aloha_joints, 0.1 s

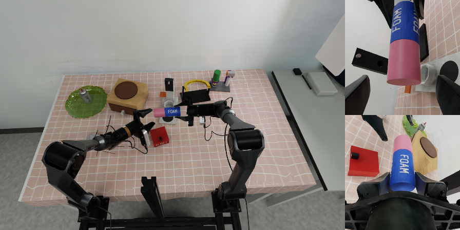R joints 2 102 -60 78 56 21, 382 -101 166, 31 82 -48, 81 4 59, 46. L joints -24 98 -37 34 -51 48, 352 29 168, 63 -75 -20, -40 -10 -91, 71. Camera -158 -44 950, 55 -3 -83, -6 -100 0
[-0.415, 1.709, -0.639, 0.595, -0.898, 0.845, 0.70, 0.032, 1.789, -1.053, 1.358, 0.971, 0.361, 0.45]

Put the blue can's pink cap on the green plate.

[-0.448, 1.760, -0.708, 0.553, -0.862, 0.871, 0.71, 0.032, 1.789, -1.053, 1.358, 0.971, 0.361, 0.33]
